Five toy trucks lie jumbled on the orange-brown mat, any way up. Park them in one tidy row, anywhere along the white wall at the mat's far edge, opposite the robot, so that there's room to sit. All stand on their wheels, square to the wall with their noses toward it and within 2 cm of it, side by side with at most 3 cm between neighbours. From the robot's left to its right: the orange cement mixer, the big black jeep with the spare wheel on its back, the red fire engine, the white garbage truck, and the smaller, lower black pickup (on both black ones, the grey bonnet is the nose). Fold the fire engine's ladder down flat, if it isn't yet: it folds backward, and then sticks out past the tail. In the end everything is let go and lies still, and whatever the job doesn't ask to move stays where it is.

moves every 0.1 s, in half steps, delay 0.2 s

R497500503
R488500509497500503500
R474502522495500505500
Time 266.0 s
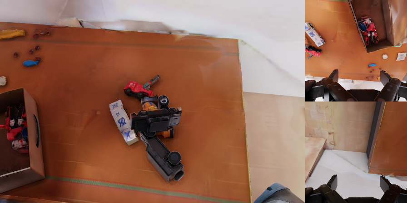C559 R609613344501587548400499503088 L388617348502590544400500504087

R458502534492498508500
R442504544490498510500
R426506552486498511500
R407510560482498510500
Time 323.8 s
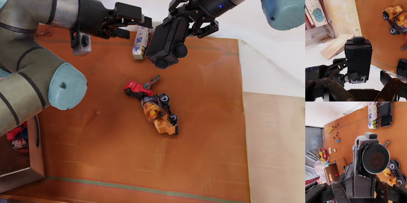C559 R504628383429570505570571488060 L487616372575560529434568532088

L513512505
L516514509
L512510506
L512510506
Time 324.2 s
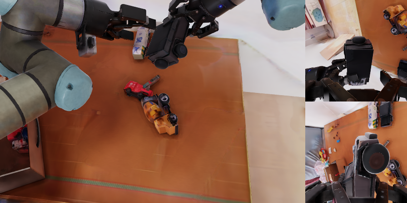C559 R504628383429570505570571488060 L489618373575560529433568532088

L513510505
L518514506
L512508506
L512510506
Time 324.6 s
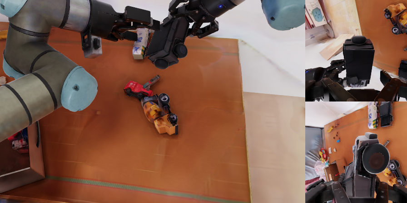C559 R504628383429570505570571488060 L491620374575560529433568532088

L513510505
L518512506
L513508505
L512510506
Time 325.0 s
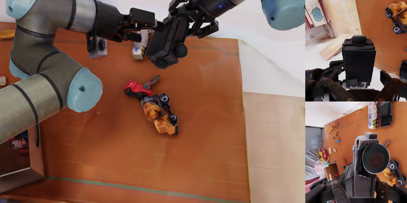C559 R504628383429570505570571488060 L493622375575560529433568532088

L514510507498498498500
L518514506
L512510506
L512508506
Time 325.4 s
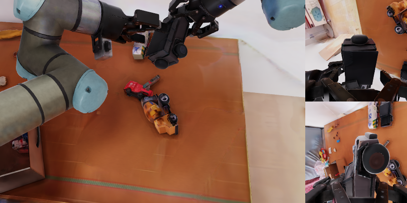C559 R504628383429570505570571488060 L496624376575560529433568531088

L512508506
L516510507
L513508505
L512508506
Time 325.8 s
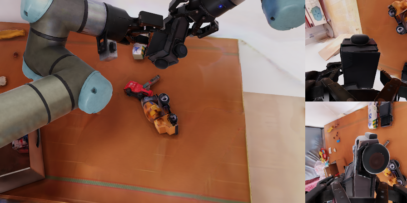C559 R504628383429570505570571488060 L498626377575560529433568530088

L510506506
L510506506
L509506504
L509506504
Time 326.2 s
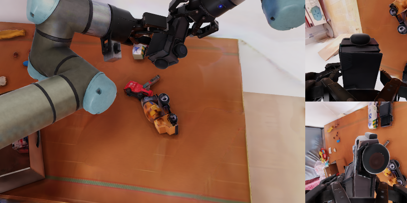C559 R504628383429570505570571488060 L500628377575560529433568530088

L509504504
L507504503
L507502503
L505504503
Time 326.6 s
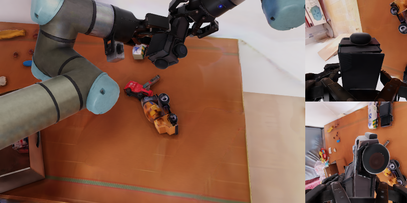C559 R504628383429570505570571488060 L501629378575560529433568530088

L507504503
L505502503
L507502503
L505502503
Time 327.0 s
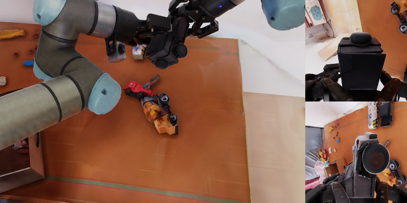C559 R504628383429570505570571488060 L502629378575560529433568530088

L505502503
L505504503
L507504503
L507502503
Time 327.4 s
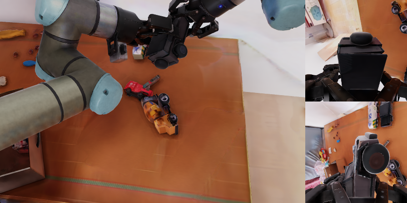C559 R504628383429570505570571488060 L503630378575560529433568530088

L505502503
L505502503
L505502503
hold
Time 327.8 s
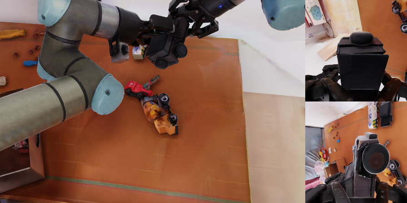C559 R504628383429570505570571488060 L503631379575560529433568530088

hold
hold
hold
L500500500500500500460
L500500500500500500460
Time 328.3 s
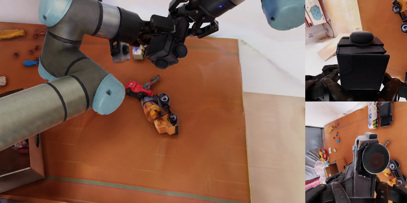C559 R504628383429570505570571488060 L504631379575560529434568530088

L500500500500500500460
L500500500500500500460
L500500500500500500460
L500500500500500500460
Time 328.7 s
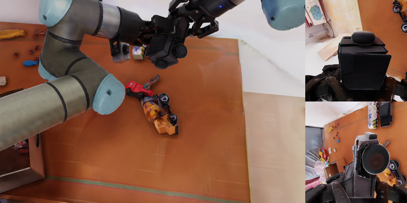C559 R504628383429571505570571488059 L504631379575560529434568530077

hold
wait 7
R500500500500500500516
R500500500500500500516
R500500500500500500516
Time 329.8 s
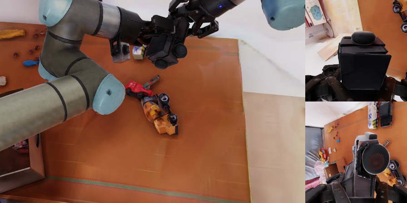C559 R504628383429571505570571488059 L504631379575560529434568530077

R500500500500500500513
hold
hold
hold
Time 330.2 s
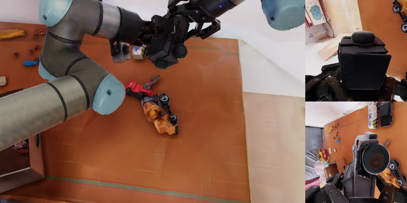C559 R504628383429570505570571488075 L504631379575560529434568530077

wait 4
R524476499
R547452498
R567432497
R567432495
R567432495
R565430496
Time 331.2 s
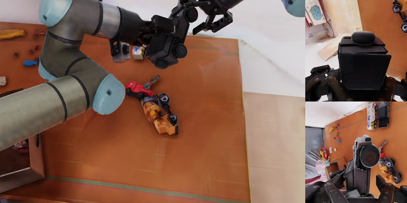C559 R512620383429571505570571487075 L504631379575560529434568530077

R543454499
R518480500
hold
hold
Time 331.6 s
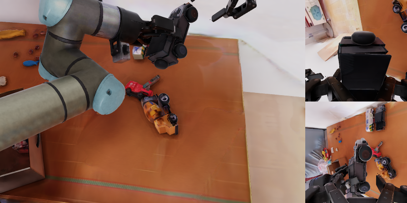C559 R522610382429570505570571487075 L504631379575560529434568530077

hold
hold
L490516527501496506490
L459560593507488521490
L406624681512478542490
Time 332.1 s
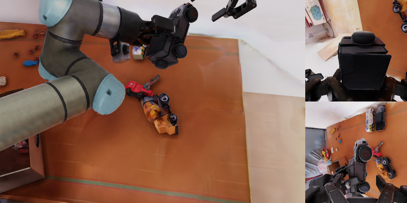C559 R522610382429570505570571488075 L504631379575560529433568530077

L343684742512472563490
L380632667506482546490
L346648662501484551490
L303670663497484560490
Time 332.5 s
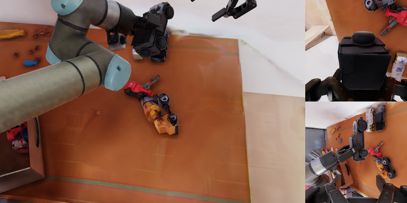C559 R522610382429570505570571488075 L486653410552575541415546524077

L323650642497486552490
L330634602492492547490
L338620580489494541490
L331622579489494541490
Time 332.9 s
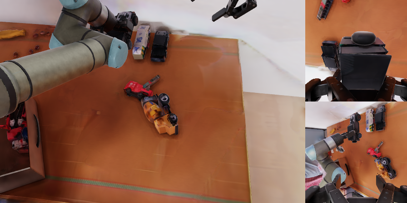C559 R522610382429570505570571488075 L456679436522588543403517516077

L423554530496498517490
L481514506
hold
hold
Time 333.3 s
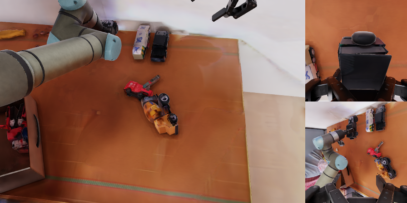C559 R522610382429570505570571488075 L434696446504592539401499513077

hold
L499506504
L499514506
L500520508
L499518506
L499516506
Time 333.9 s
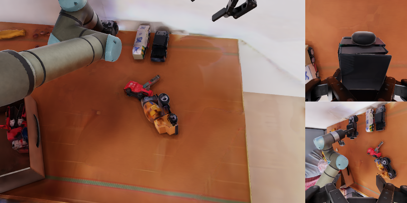C559 R522610382429570505570571488075 L434697447504592539401499513077

L499514504
L499514504
L499512504
L499512506
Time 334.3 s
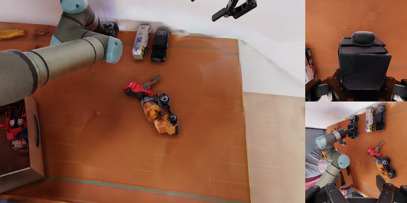C559 R522610382429570505570571488075 L434700448504592539401499513077

L499512504
L499510504
L498508502
L498510502
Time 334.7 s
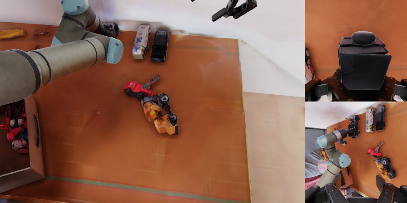C559 R522610382429570505570571488075 L434701448504592539401499513077

L498508502
L498508502
L498506502
L498508502
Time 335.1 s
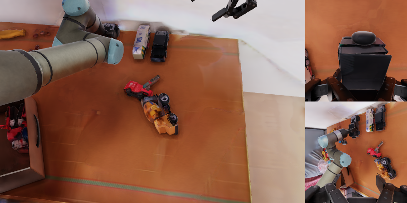C559 R522610382429570505570571488075 L434703449504592539401498513077

L500508502
L500508502
L501506504
L501506504
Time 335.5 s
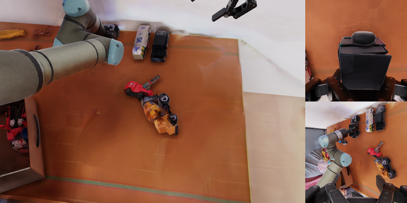C559 R522610382429570505570571488075 L434704449504592539401498513077

L498506502
L498508502
L498508502
L500506500
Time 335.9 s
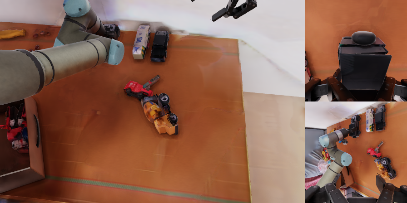C559 R522610382429570505570571488075 L435704450504592539401498513077

hold
hold
hold
L500502500498500500514
L500502500498500500509
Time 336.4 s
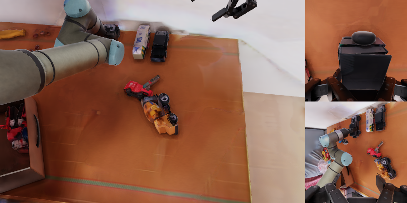C559 R522610382429570505570571488075 L434705450504592539401498513077

L500502500500500500509
hold
hold
hold
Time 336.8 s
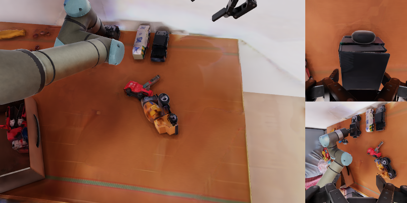C559 R522610382429570505570571488075 L435705450504592539401498513086

hold
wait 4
L499466488
L496432474
L497402470
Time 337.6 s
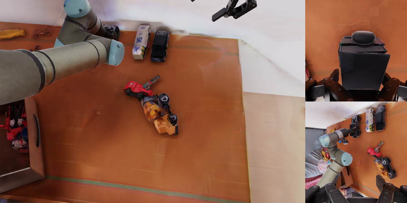C559 R522610382429570505570571488075 L434705450504592539401498513086

L499402478
L501400487
L500398492
L501432496
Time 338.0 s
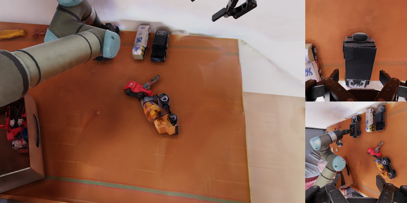C559 R522610382429570505570571488075 L434690445504592539401498513086

L502470498
hold
hold
hold
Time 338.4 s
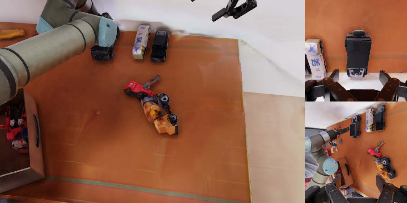C559 R522610382429571505570571488075 L434679445504592539401498513086

hold
R498510498500498498500
R488536494500494492500
R473578488502490483500
R459620481504484472500
R450650470507482466500
R445670463508478461500
R442682454511478459500
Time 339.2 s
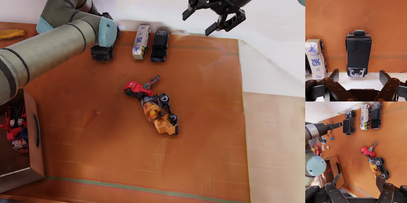C559 R517625379438579503578562494075 L434679445504592539401498513086

R443684447515476456500
R449678438521478456500
R454666432523478458500
R464648430524482462500
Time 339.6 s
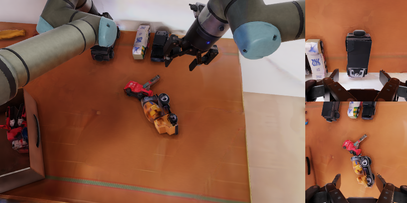C559 R507657371461592503592539511075 L434679445504592539401498513086

R470626431525484466500
R480602437524488472500
R485580444521488477500
R492556457514492482500
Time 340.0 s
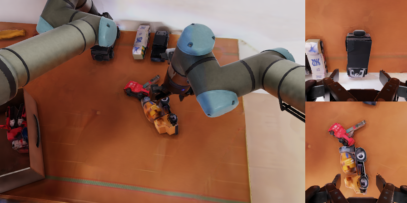C559 R501683359483597515596513525075 L434679445504592539401498513086

R495534470510494490500
R497516486503498495500
R499506496
hold
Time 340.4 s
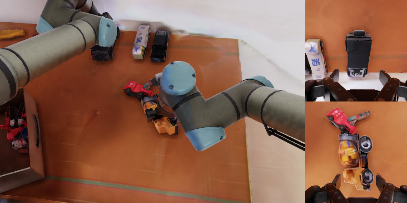C559 R499692352492597524595501531075 L434679445504592539401498513086

hold
hold
R498508502500500500513
R497516505500500500513
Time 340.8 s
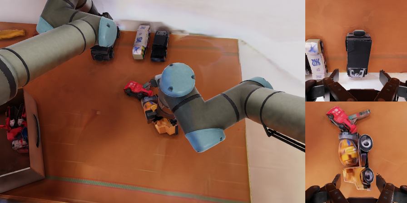C559 R499692351492597523595500531075 L434679445504592539401498513086

R497522507500500500513
R499524504
R499524504
R499524504
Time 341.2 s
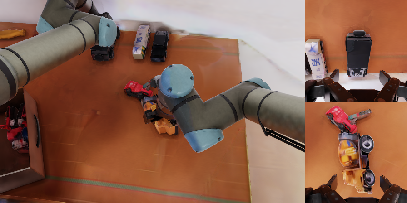C559 R499695352492597523595500531088 L434679445504592539401498513086

R499524504
R501522504
R501520504
R500516502
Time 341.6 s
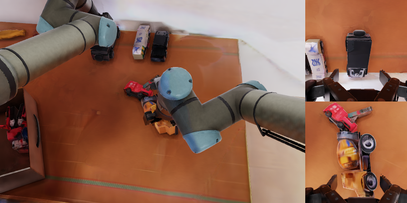C559 R499699353492597523595500531088 L434679445504592539401498513086

R500516502
R500514502
R500514502
R500514502
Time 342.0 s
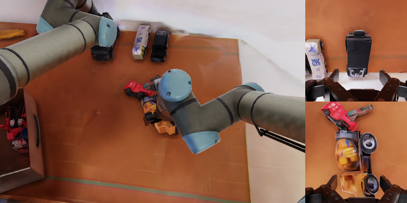C559 R498701354492597523595500531088 L434679445504592539401498513086

R500512500
R500512500
R500508500
R500510500
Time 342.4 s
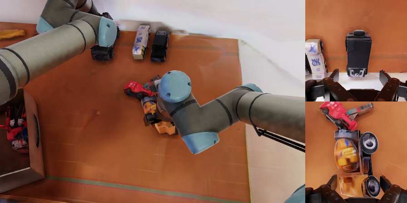C559 R498703355492597523595500531088 L434679445504592539401498513086

R500508500
R500508500
R500508500
R500508500
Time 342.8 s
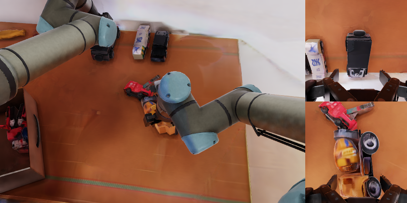C559 R498704355492597523595500531088 L434679445504592539401498513086

R500508500
R500508500
R500508500
R500508500
